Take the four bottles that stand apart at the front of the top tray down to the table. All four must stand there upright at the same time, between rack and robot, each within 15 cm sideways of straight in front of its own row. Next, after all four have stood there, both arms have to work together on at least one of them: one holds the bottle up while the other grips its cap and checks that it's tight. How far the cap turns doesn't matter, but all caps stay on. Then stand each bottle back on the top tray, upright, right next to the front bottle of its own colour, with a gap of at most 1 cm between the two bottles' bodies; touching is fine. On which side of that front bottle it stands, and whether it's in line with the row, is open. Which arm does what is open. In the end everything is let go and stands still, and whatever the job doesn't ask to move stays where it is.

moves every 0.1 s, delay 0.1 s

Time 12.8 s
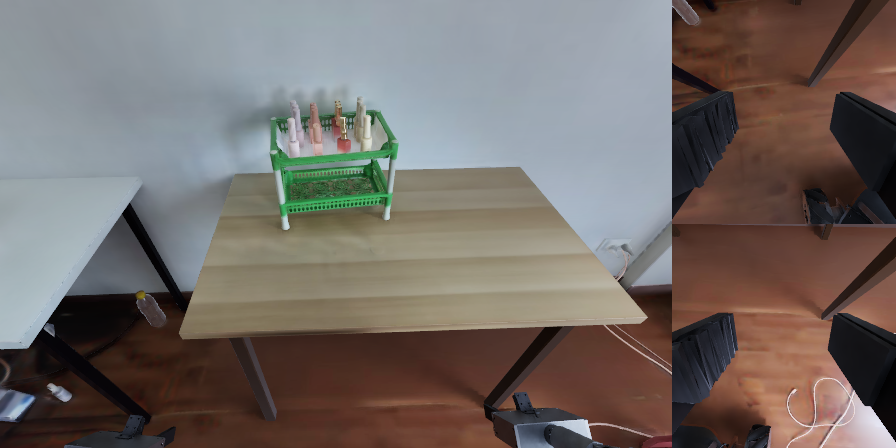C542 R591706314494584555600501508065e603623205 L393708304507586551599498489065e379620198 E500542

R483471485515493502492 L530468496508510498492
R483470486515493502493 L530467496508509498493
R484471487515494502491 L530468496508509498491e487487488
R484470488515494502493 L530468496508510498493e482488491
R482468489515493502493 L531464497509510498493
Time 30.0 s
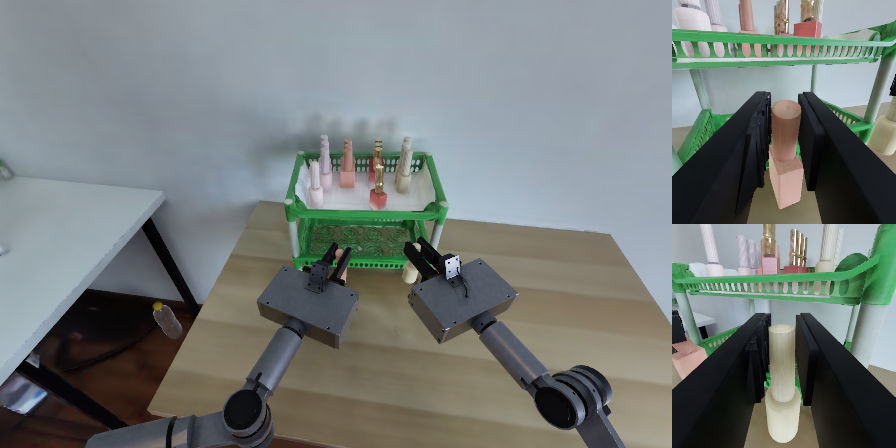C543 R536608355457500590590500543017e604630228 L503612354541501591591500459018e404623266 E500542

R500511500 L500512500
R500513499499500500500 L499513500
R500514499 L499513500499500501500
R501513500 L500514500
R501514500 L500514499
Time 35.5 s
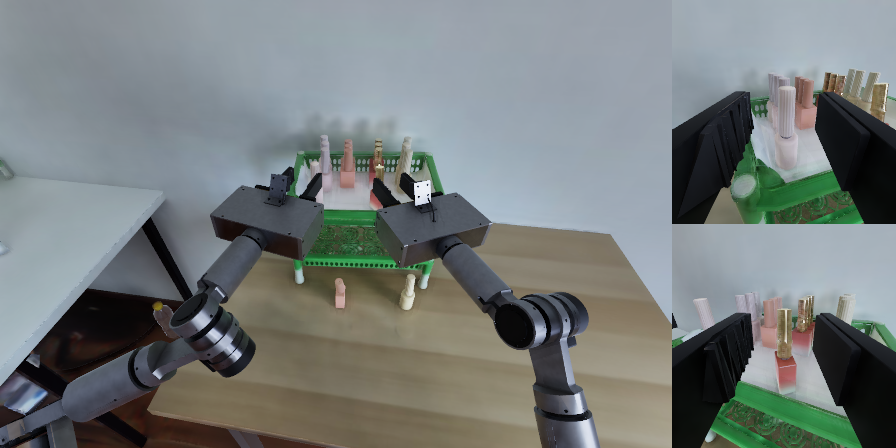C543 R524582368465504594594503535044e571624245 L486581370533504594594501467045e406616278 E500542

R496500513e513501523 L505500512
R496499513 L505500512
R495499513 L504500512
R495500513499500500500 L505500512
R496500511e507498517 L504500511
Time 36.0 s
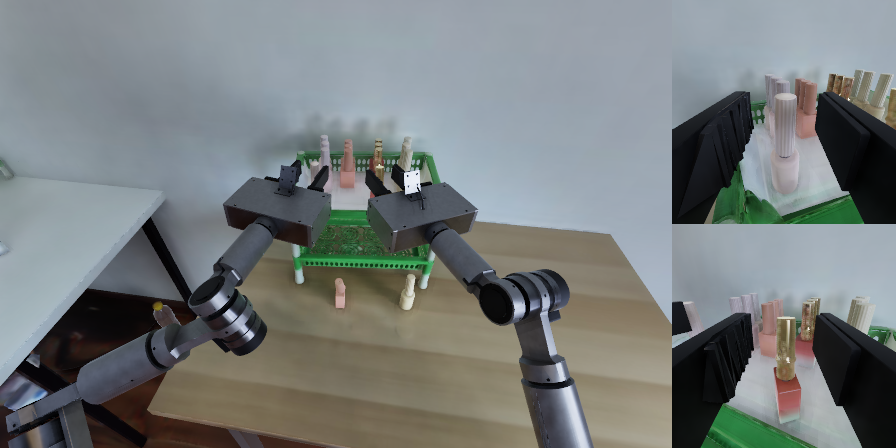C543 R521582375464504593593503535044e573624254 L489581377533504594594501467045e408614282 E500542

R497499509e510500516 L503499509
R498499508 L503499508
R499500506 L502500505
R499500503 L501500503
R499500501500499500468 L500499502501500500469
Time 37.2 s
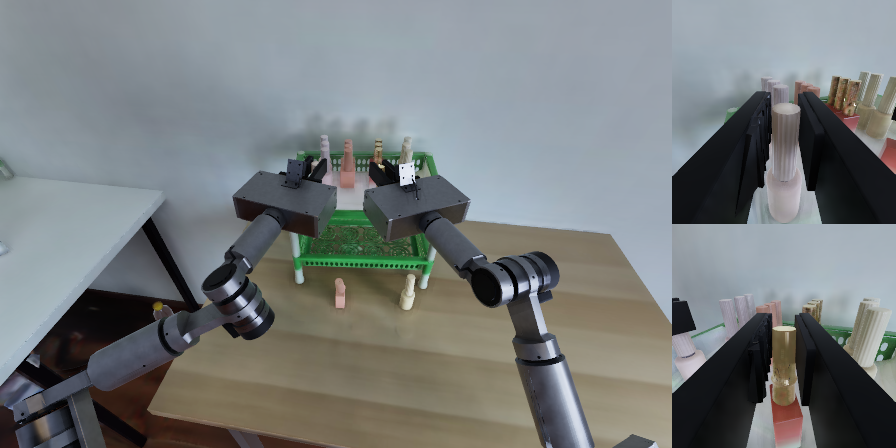C543 R520582380464504593593503536015e576623261 L491581382533504594594501467018e409612284 E500542

R501475497 L499475496
R503470493 L498471493
R502482495 L499483495
R500495499 L500495499
hold
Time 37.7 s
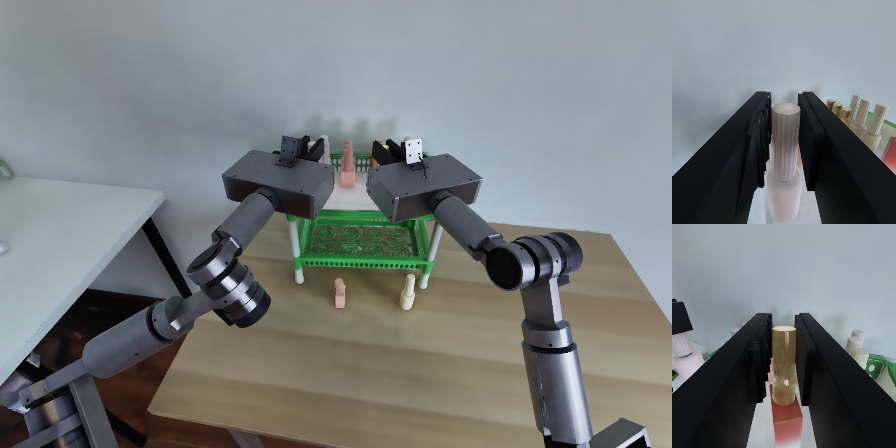C543 R521571378464504593593503536015e572620265 L491570380533503594594501467018e411609287 E500542

hold
hold
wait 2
R500500495 L500500494
R500500490501499500500 L501500488501501500500
R499500488 L502500486501502499500
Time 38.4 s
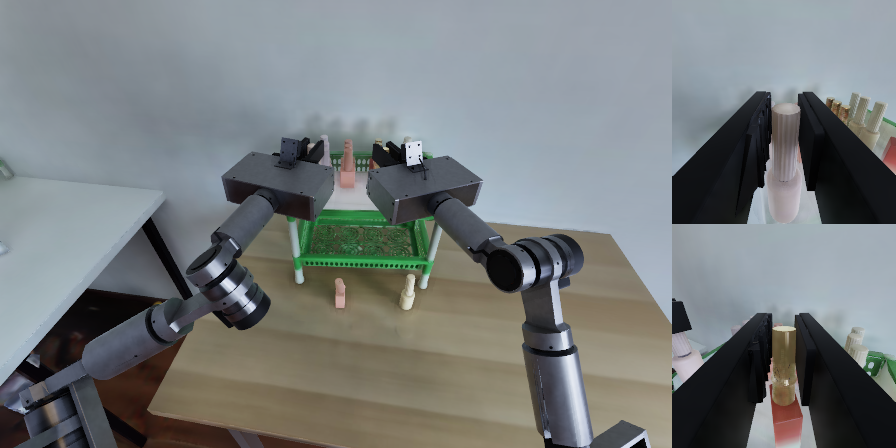C543 R521571378464505593593503536015e572620264 L490571380533504594594501467018e412609287 E500542

R499500487501499500500 L502501487
R499500487502498500500e511506496 L502501487501502499500
R499500488e511506496 L502500486
R500500488501499500500 L501500486
R500500490 L501500489500501500500
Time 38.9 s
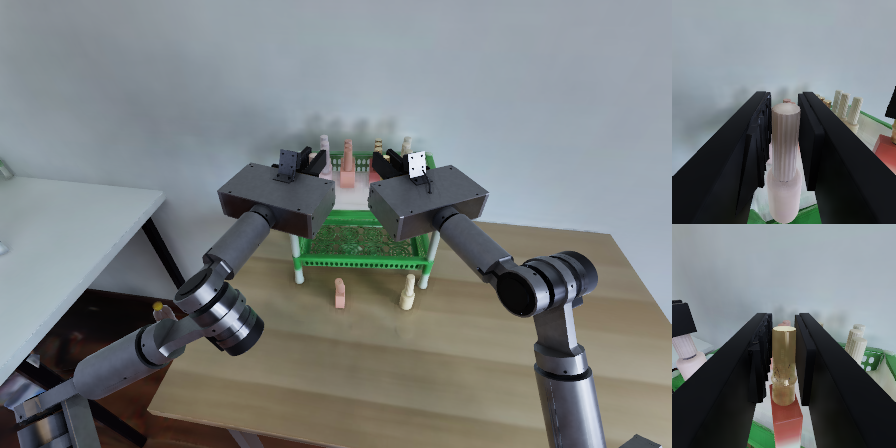C543 R520571370461502592592502538015e576623260 L492571371536502593593500464018e410612283 E500542

R499502491501499501500 L502502489501502499500
R499503490501498501500 L502503487
R500504489 L501504487501502499500
R500503489501498500500 L501503487
R499503489 L501504487500501500500
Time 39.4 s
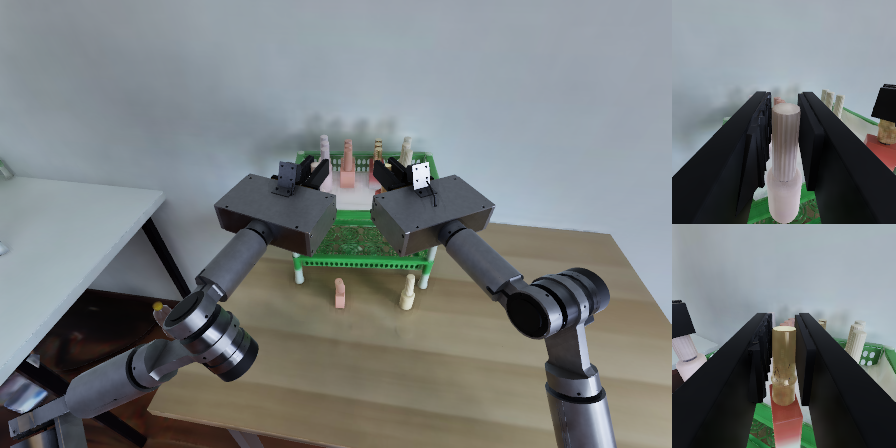C543 R520572365459500591591503541015e578625256 L493572364539500592592500461018e409615280 E500542

R499503491501499500500 L502503489500502500500
R499505493 L502505490
R500508493 L502509490e500508486
R500509493 L501510490e500509486
R499509493500499501500 L502510489
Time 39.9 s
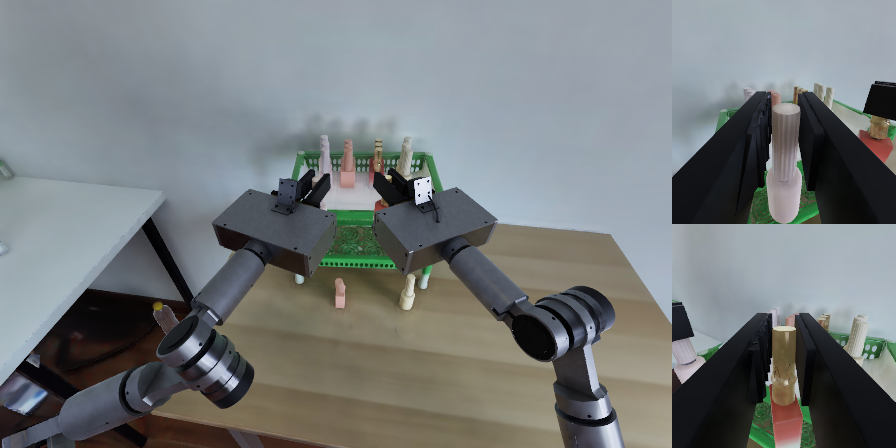C543 R520575360458499591591502542015e582627251 L494575358541499591591500459018e408618275 E500542

R499508493e510503493 L502508490500501499500
R500511496 L501510493
R500512498 L500513495
R500513498 L500513495
R500513498499500499500 L501513494
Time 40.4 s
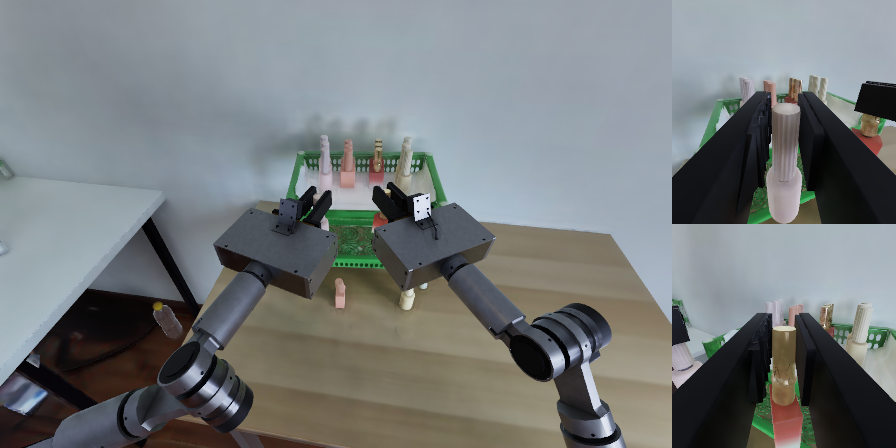C543 R520580358457498590590503543015e586629247 L494580354541499591591499459018e406621270 E500542

R500514499 L501513494499500501500
R500513499 L501513495
R500513498 L501513495
R500511498 L500512496
R500512499499500500500 L500511496
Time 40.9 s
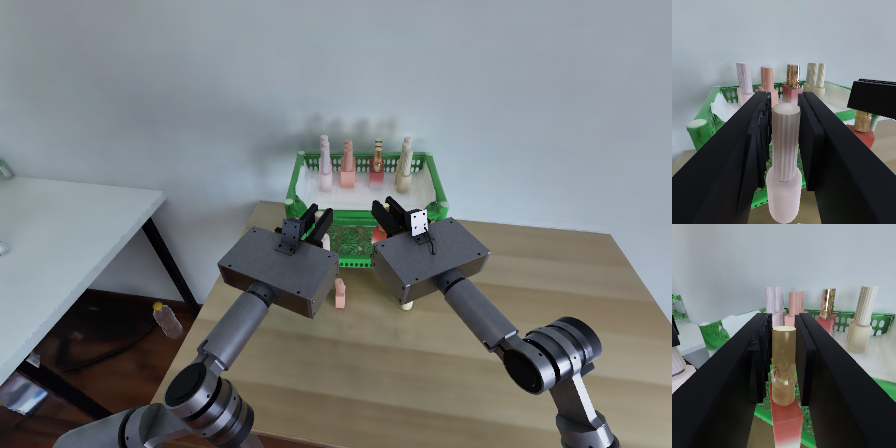C543 R520586357457499590590502543015e588629243 L495586352541500591591499459018e404623267 E500542

R500513500 L500513496
R500513500 L501514495
R500514500 L501513495499500500500e500504489
R500514499499499499500 L501513496e500504489
R500514499 L500514496
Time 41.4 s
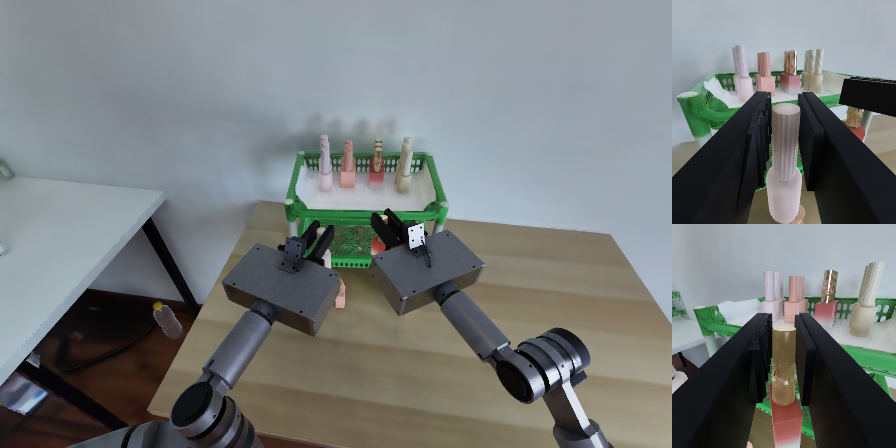C543 R520594357457500590590502543015e591630240 L495594349541500591591499459018e403624262 E500542

R500513500 L500514496499500501500
R500510500 L501509497
R500509499 L501509497
R500512499499500500500 L500512496
R500514500 L500513495
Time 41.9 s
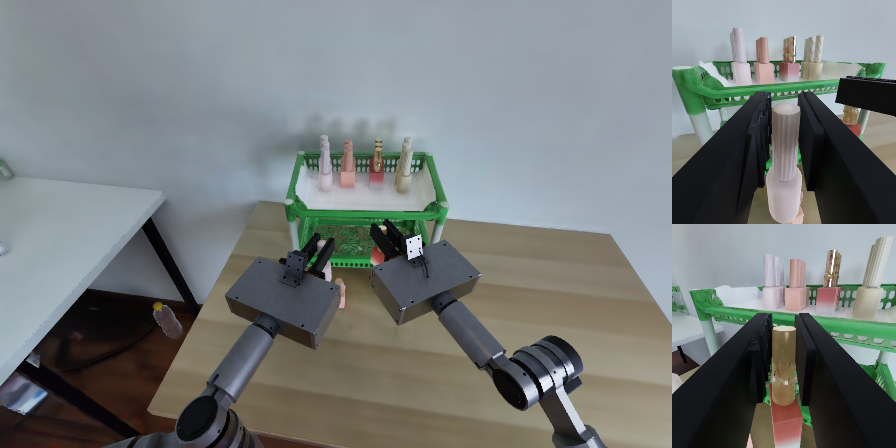C543 R520599357456500590590502544015e593630238 L495599348541501591591499459018e402626259 E500542

R500513500 L501513495
R500513499 L501514496499500500500
R500513499 L500514496
R500514500499500500500 L500513495
R500510500 L501509497
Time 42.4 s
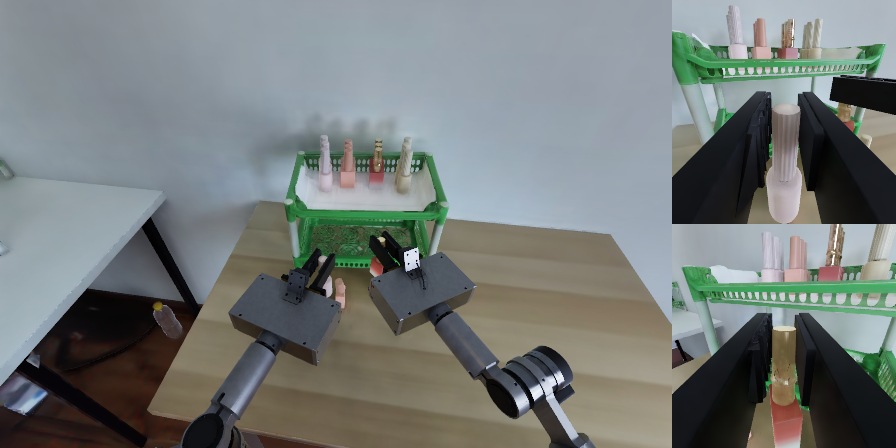C543 R520607357457502590590502543015e595631235 L496607345541502591591499459018e400627256 E500542

R500509500 L501509497
R500511500 L501512496499500501500
R500514499 L501513496
R500514499499500500500 L500513496
R500514499 L500513495
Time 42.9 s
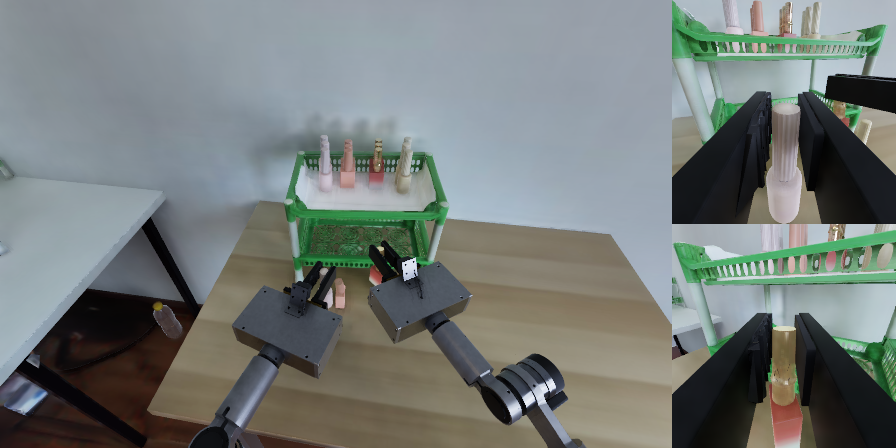C543 R520613357457502590590502543015e595631234 L496612343541503591591500459018e399627254 E500542

R500512500 L501513495
R500513500 L501513496
R500509500499500499500 L500510497
R500510499 L500509497499500500500
R500511499 L500512496
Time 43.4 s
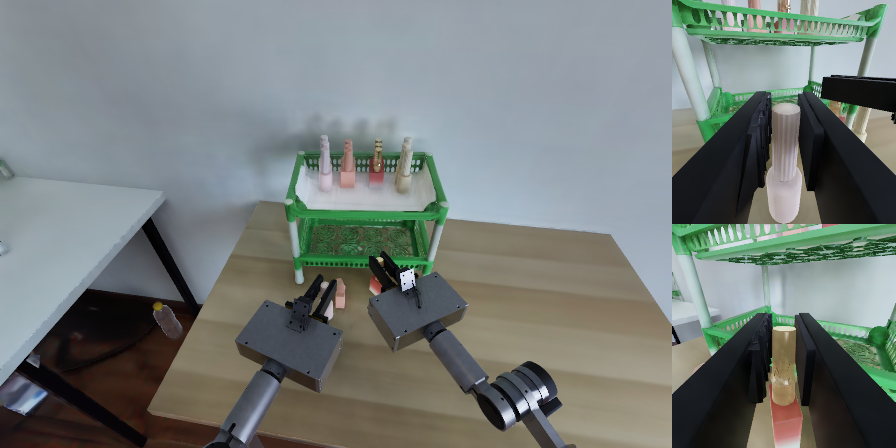C543 R520620357457504590590502543015e596631232 L496619341541503591591500459018e398627252 E500542

R499512500 L501513496
R500513500 L501513496
R500513499 L501513496499500501500e501501493
R500513499 L501512496e501501493
R500508500499500500500 L500508497
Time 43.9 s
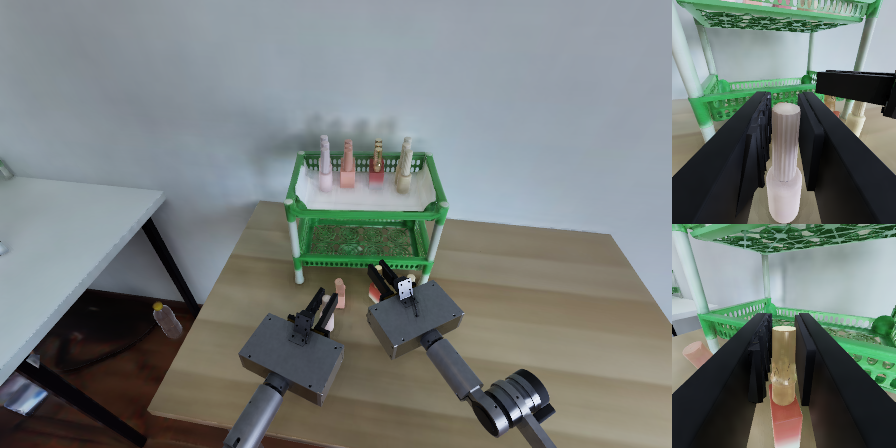C543 R520627356457504590590501543015e596631231 L497627338541505591591500459018e397628250 E500542

R500504500 L500505499
R500504500 L500504500
R500504500 L500504500
R500504500 L500504500
R500503501 L500502500
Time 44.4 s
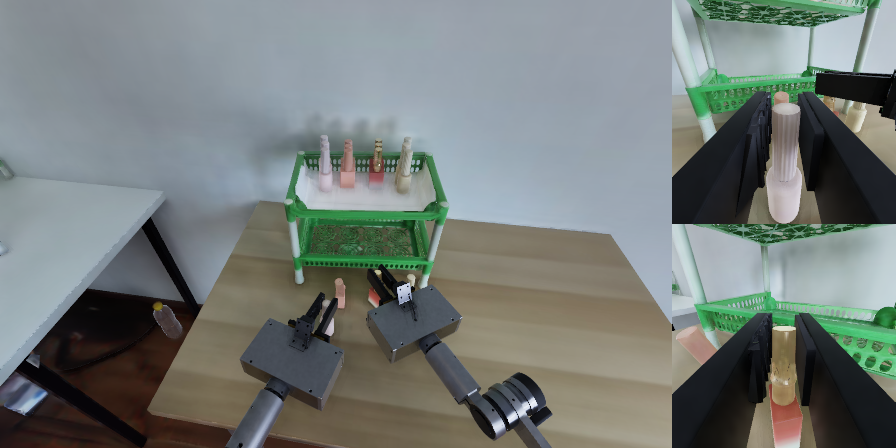C543 R520630356457505590590501543015e596630231 L497629338541505591591500459018e397628249 E500542

L500501500
R500499500500500500529 L500501500500500500527
R500499500500500500529 L500500500500500500527
R500500500500500500507 L500499500500500500507
hold
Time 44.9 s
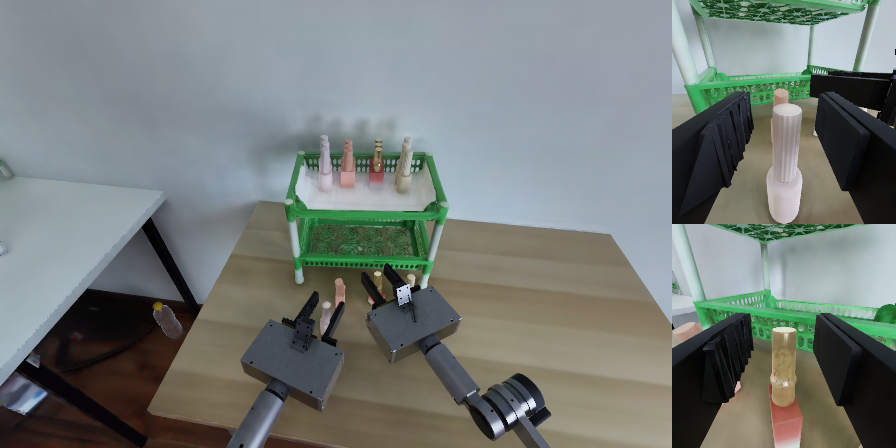C543 R520631356457505590590501543044e596630230 L497630338541505591591500459045e397628249 E500542

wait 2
R503495494 L498494495
R506490488 L495489491
R508486483 L494485488
R509485481 L493483485
R505492489 L496490491
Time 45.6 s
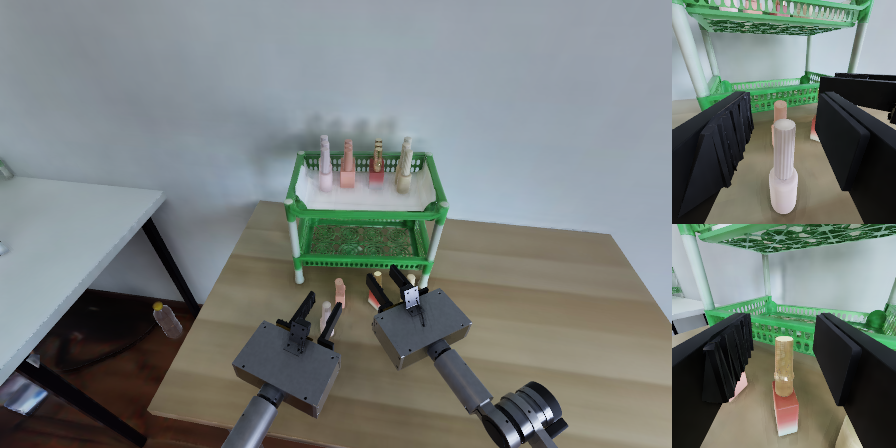C543 R522627352457504590590502543044e598630227 L496625334541505591591500458045e396628247 E500542

R501499498 L499498498
hold
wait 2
R496503496499498499500 L499498499500503500500
R492506493498495499500 L497496499500505500500
R491507492498493498500 L496497499500505500500
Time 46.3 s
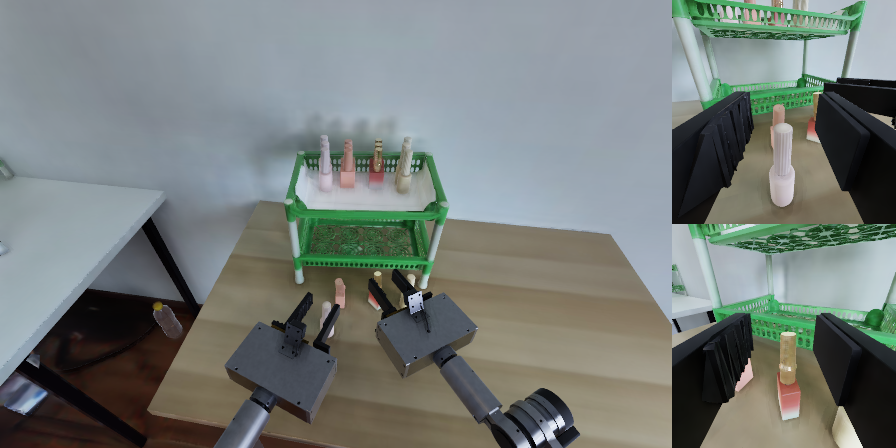C543 R523626348455506589589502545044e601630225 L494622332544505590590500456045e393628246 E500542

R492507493499494498500 L496497499501506500500
R491507493499494498500 L496496499501506500500
R493506494499495499500 L497497500500504500500
R494505495499495499500 L497497500500505500495
R492507493498494498500 L496497499500506500495
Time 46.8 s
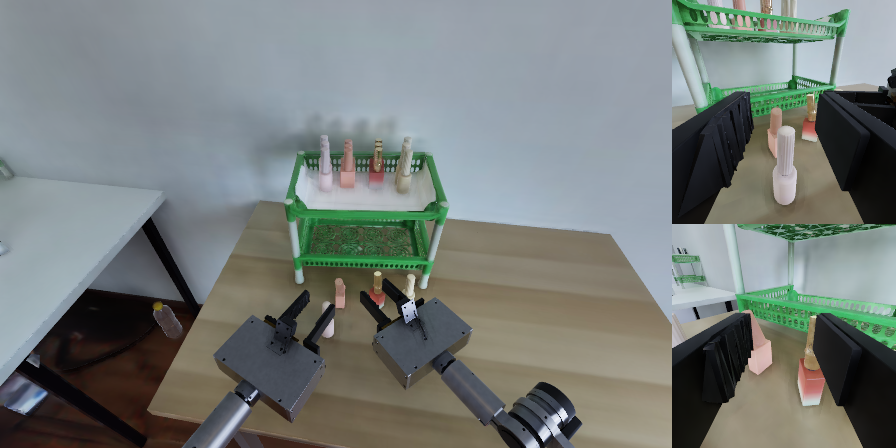C543 R518630344445510583583501555044e611630231 L493621331553504584584500447043e384626248 E500542

R491507493498494498500 L496496499500506500500
R491507493498494498500 L496496499500506500500
R492507493499494498500 L496496499501505500500
R494505494499495499500 L497497500501504500500
R493506494499495498505 L497498499500505500500
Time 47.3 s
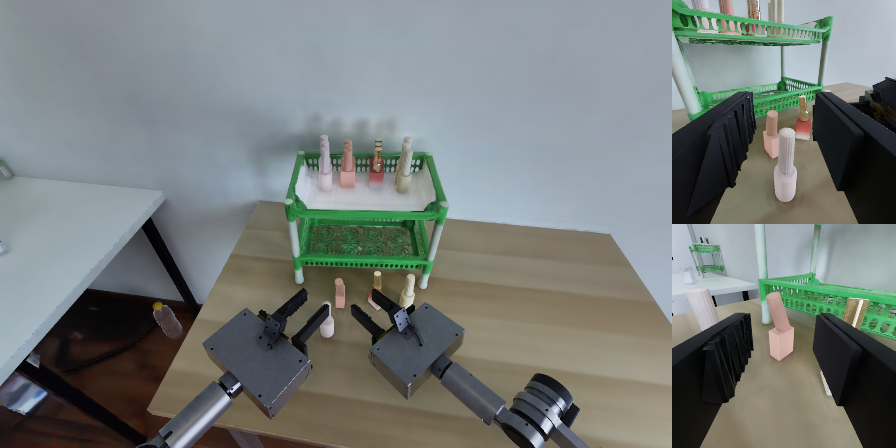C543 R514634340437515576577500564044e618630238 L491619330562504579579500438041e376624251 E500542

R492507493499494498505 L496497499500506500500
R492507493498494498500 L496496500500505500500
R493506494498495498500 L496496500500505500500
R493505495499496499500 L497497499501505500500
R494505495499496499500 L497498500501504501500
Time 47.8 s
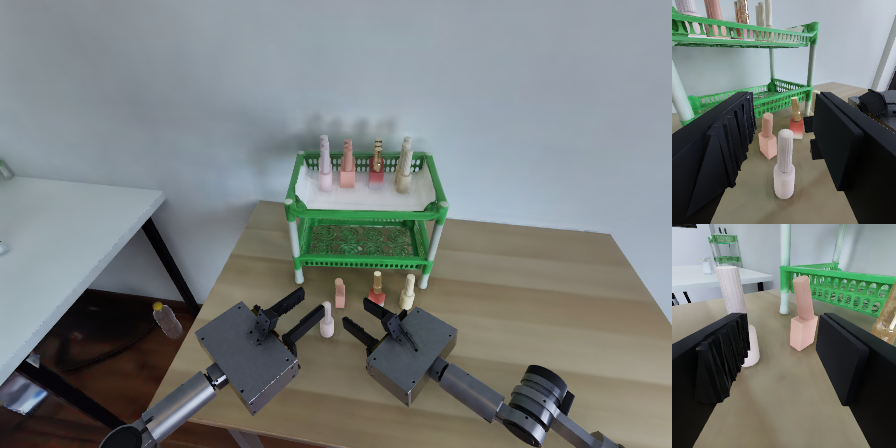C543 R510637336430519569570500571049e624628247 L490618329570504572572500430041e369620254 E500542

R495504496499496499500 L498498500
R496503497499497499500 L498497500500502500493
R496504497499497499500 L498498499500503500493
R496503497499497499500 L498498499500503500500
R497503497500498499500 L499498500500503500500
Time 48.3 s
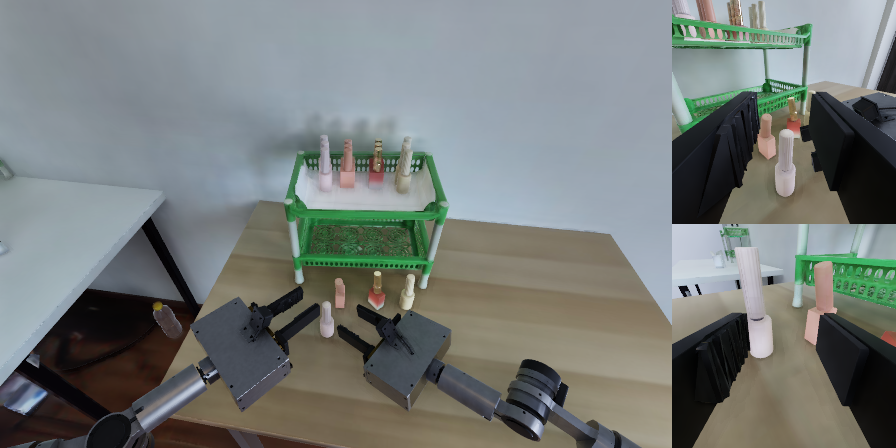C543 R507640334426522563565500576049e627626253 L489617329574505567567500426035e365617256 E500542

R497503497500498499500 L498498500500502500500
R497503497499497499500 L498498500500502500500e497500496
R497502498 Le498500496
R497502499500499500500 L499499500501501500500
R498502498499498500500 L499499499501502500500
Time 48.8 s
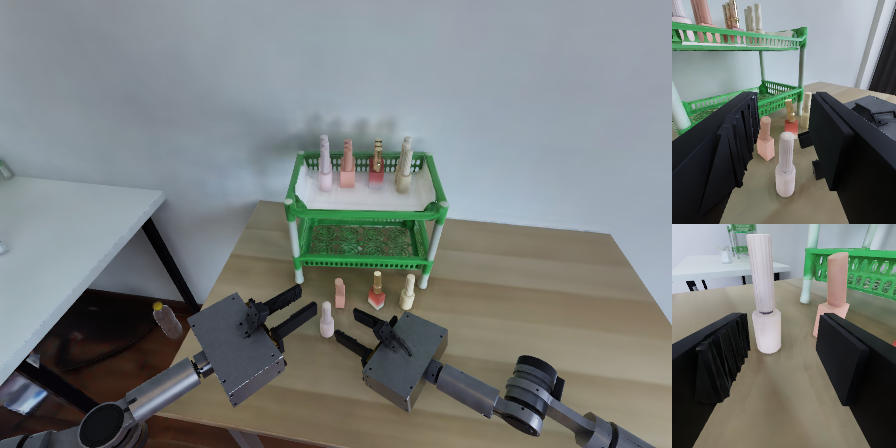C543 R505642332424524560562500579049e628625256 L488615329577504564564500423035e363616256 E500542

R498501498
R498501499500499499500 L499499500500501500500
R498501499
R499501499500499500500 L499499500500501500500
R499502499
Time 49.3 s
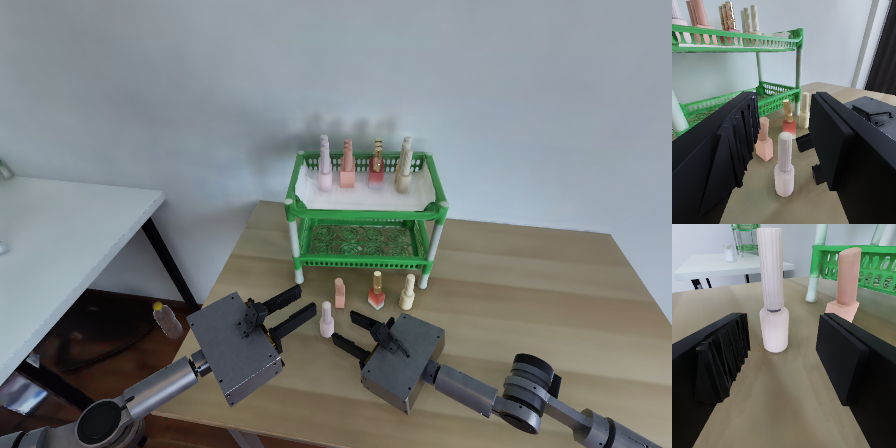C543 R504642331422525558560500580049e628624258 L488615329579504562562501421035e362616256 E500542

R499501499500499499500 L499499500500501500500
R498501499
R498501499500499500500 L499499500500501500500
R498501498499498500500
L499499500500502500500
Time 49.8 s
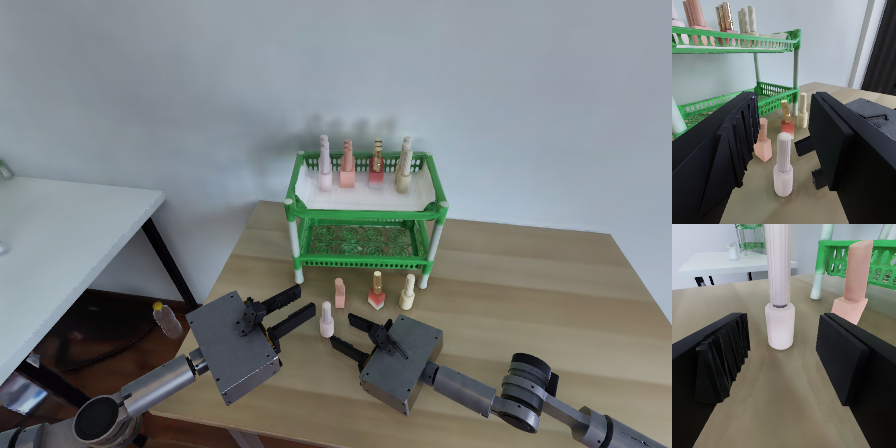C543 R503643330421525556558500581049e629623260 L488615328580504560560500420035e361615256 E500542

R499500500
R498501499500499500500 L499499501
R499501499
hold
hold
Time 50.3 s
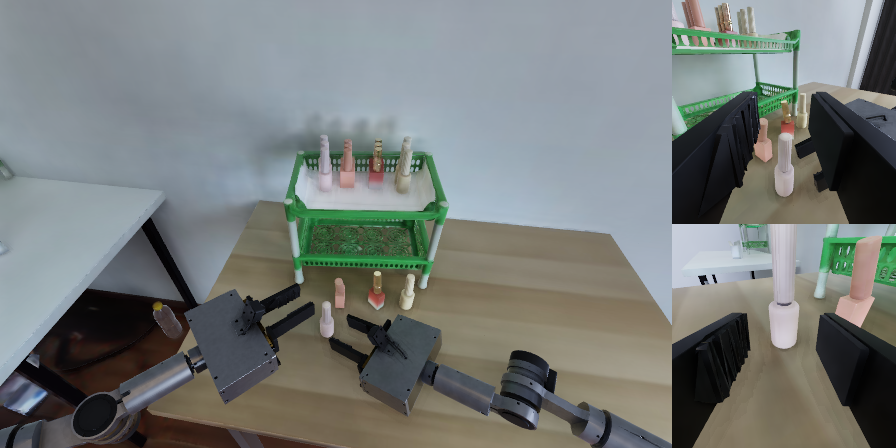C543 R502644330420526555557500582049e629623262 L487614329580504559559501420035e360615256 E500542

hold
hold
hold
R495502503
R490504507
R489504508
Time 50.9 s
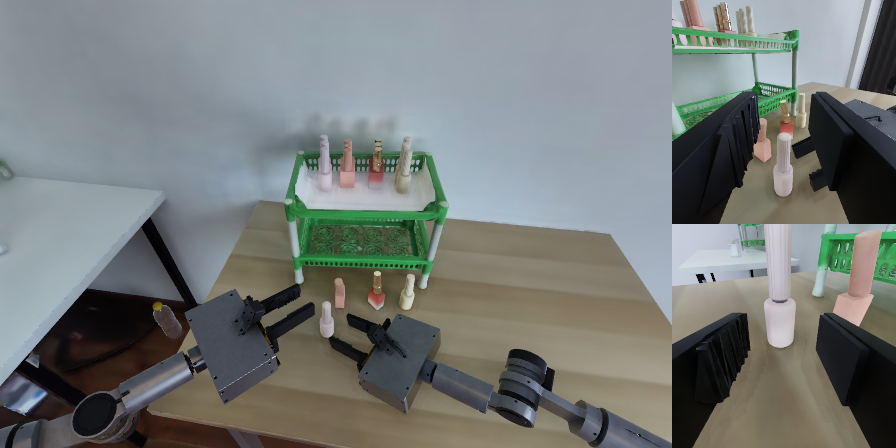C543 R502645331421526555557500582049e629623263 L487614328581504559559500419035e360615256 E500542

R489503507500499499500
R489503508
R489503509
R490503507
R492502505
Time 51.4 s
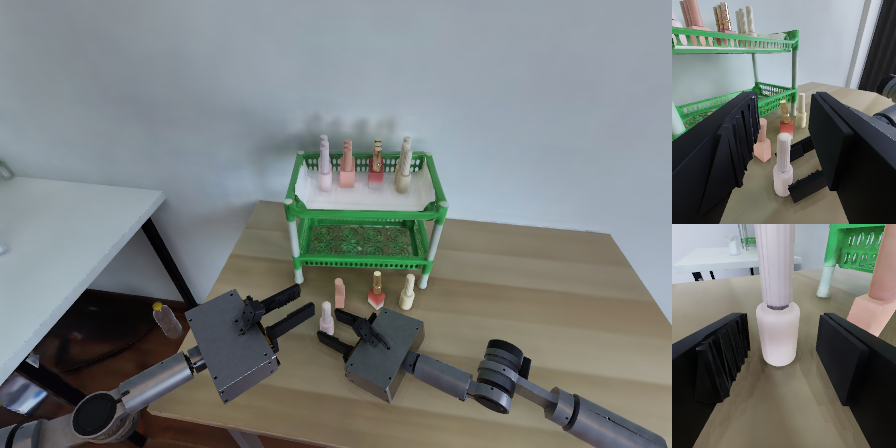C543 R496647335420527554556500583049e623623267 L487614328581504559559500419035e360615256 E500542

R494502505
R496501502500500500474
R499499500500500500474e497502496
R500500500500500500492
hold
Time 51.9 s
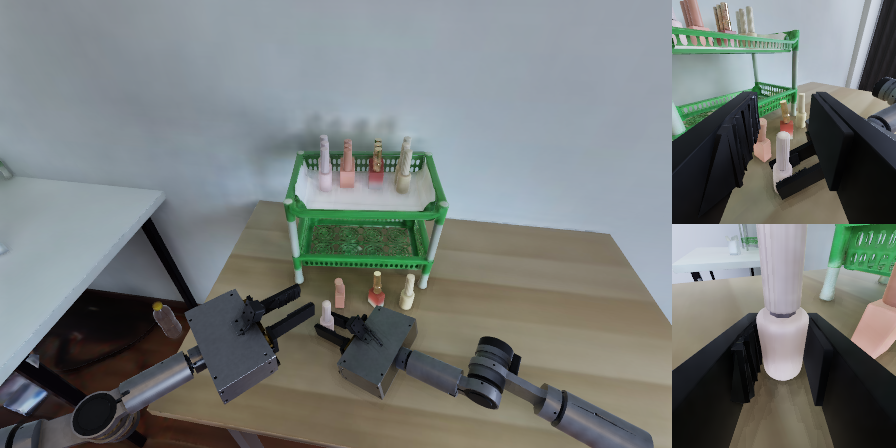C543 R493647337420527554556500583026e620623268 L487614328581504559559500419035e360615256 E500542

hold
hold
R500491500500500500507
R500483500
R500472500
R500464501
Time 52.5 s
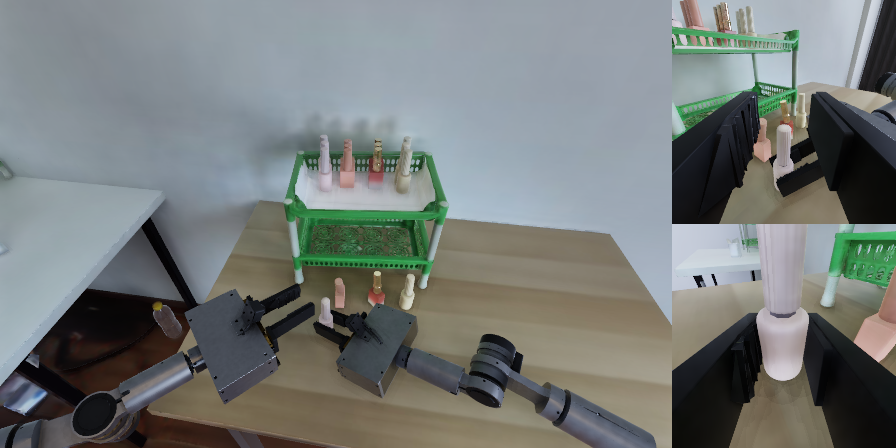C543 R493643336420527554556500583026e620623268 L487614328581504559559500419035e360615256 E500542

R500472501
R499483501e495503494
R499493500e495504493
hold
hold
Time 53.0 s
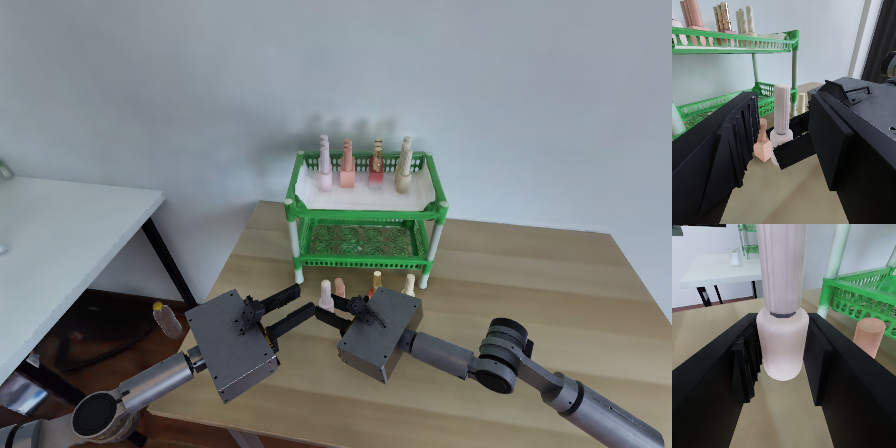C543 R493632337420527554556500583026e619623268 L487614328581504559559500419035e361615256 E500542

hold
L504500503
L508500506
L509499507
L508499506
L507499505500501500500
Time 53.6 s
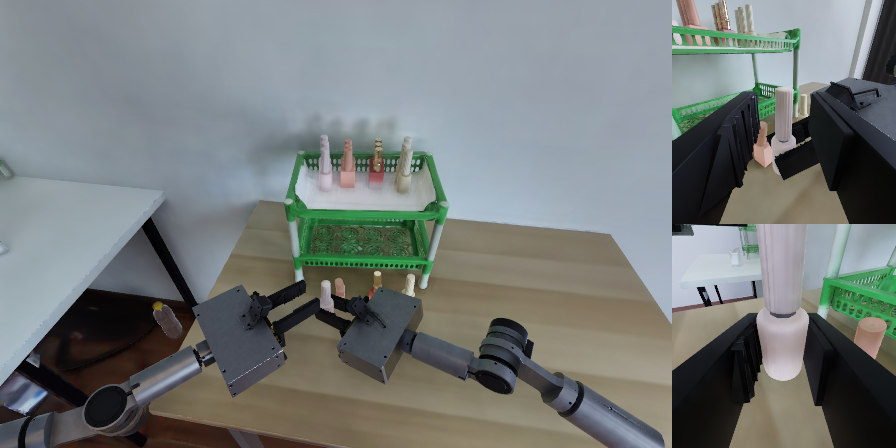C543 R493632337420527554556500583026e619623268 L489615331581504559559501419035e362615259 E500542

L507499505
L506499505
L505499504e507503501
L505499504e506503500
L505500503
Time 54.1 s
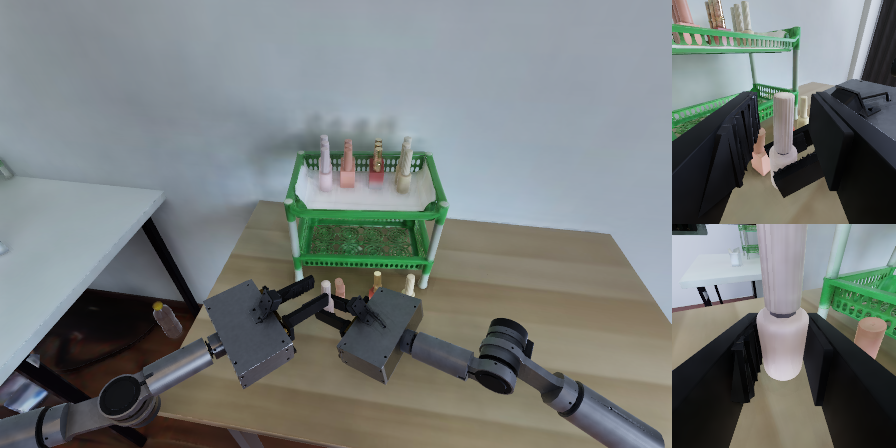C543 R493632337420527554556500583026e619623268 L493615333581504558558501419035e366616262 E500542

L504500503
L503500503
L503499503
L503499502
L503500501
